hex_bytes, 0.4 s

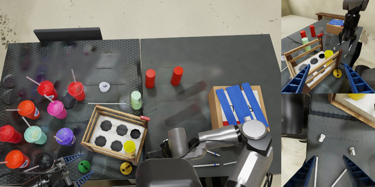R 122 1196 166, -9 100 -2, -20 0 98, 64. L -222 991 109, 78 34 53, 56 0 -83, 75. Camera 1308, -1 92 38, 100 1 0

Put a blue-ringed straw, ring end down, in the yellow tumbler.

48B6129E07B77139655BE8008008008008008003F8
